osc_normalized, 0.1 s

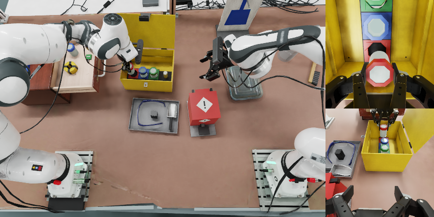R 455 -149 171, 7 70 -71, 99 -10 0, 88. L 523 225 104, 0 1 -100, -99 10 1, 46. Camera -39 5 1038, 32 4 -95, -1 -100 -5

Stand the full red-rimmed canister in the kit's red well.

[0.000, 0.000, 0.000, 0.000, 0.000, 0.000, -0.99, 0.000, -0.002, -0.015, 0.000, 0.000, 0.000, 0.86]
